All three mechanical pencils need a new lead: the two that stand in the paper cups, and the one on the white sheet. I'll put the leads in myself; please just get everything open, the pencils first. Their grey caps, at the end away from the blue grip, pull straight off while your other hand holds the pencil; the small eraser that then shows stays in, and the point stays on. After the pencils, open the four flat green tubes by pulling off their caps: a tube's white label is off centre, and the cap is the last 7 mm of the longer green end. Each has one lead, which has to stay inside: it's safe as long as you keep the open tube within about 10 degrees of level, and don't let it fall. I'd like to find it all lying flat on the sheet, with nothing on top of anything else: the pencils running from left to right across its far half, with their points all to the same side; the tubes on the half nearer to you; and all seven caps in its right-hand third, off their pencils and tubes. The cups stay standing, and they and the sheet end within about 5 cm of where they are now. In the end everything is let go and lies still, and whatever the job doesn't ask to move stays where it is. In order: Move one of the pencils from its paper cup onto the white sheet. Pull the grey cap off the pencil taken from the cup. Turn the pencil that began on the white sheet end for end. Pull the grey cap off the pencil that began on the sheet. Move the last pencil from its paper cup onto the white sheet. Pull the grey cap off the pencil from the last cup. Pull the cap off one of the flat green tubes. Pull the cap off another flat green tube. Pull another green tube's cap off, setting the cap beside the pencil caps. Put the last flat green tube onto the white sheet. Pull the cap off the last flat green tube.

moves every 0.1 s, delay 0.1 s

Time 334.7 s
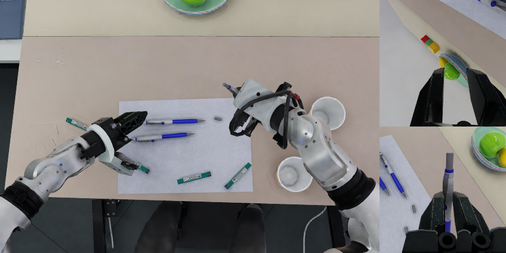C579 R513677301440560553549476584009e565656240 L469689292566547558435574514023e419646233

R474516500495493493492 L499499500498493490500
R463517500494491492492 L499499499497491487500
R478513501496494493492 L499499499498494491500
R479515502495495493492 L499499500499495492500
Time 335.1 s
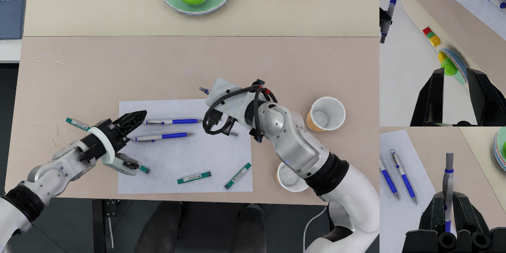C579 R503682300440568543540479589009e558656247 L469689293566541562442581508023e419646232

R475516502495493493492 L499500499499495492500
R464518502494491492492 L499500499498494491500
R478513503497494494492 L500500499498496493500
R481512503497495494492 L501501501498497496500
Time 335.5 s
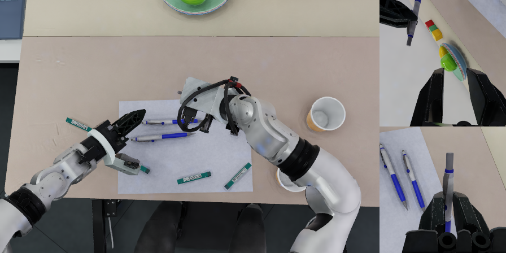C579 R492688301442575531529483594009e549657254 L469689293566536566450586504023e418647232

R482510503497495494492 L502502503
R476510502497493494492 L502503504
R482509504498495495492 L501503504
R486507503499496496492 L500501504
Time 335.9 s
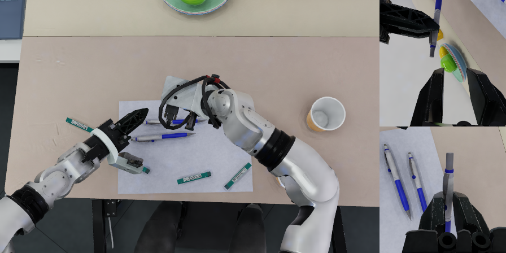C579 R486693301445580524523487596009e541656257 L470689294566536566451587502023e419648233

R488504503500496497492 L500500503
R490502502499496497492
R490501502499495497492
R491501502499495497492
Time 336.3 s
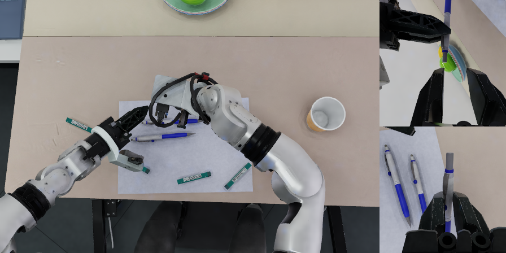C579 R482695302447582519519489598009e535656259 L470690295566536566451587502023e419648234

R491501502499495496492
R491502501499495496492
R493501501500496497492
R496499501501497498492
